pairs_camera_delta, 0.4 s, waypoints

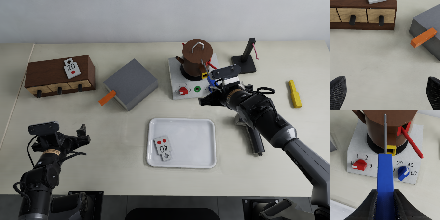R 169 -67 729, -17 -29 94, 96 -26 9, 18. L -312 67 723, -9 -46 88, 99 -14 2, 92. Camera 855, -3 -41 -91

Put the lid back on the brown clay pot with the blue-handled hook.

R: position x=-137 y=+51 z=+28 rotation rx=+5.3 ry=-11.9 rz=-19.2 grip=-18 | L: grip=+1
